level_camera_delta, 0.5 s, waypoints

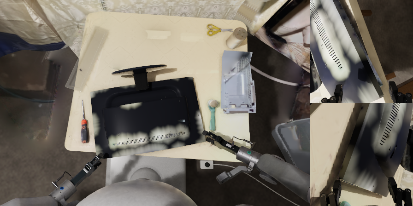R 238 885 38, -73 51 45, -40 -86 33, 70. L -218 893 -58, 57 53 62, -30 84 -45, 70. Camera 938, 1 98 20, 100 -1 0

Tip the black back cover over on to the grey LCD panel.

R485491475498499499500 L514484493500500499500
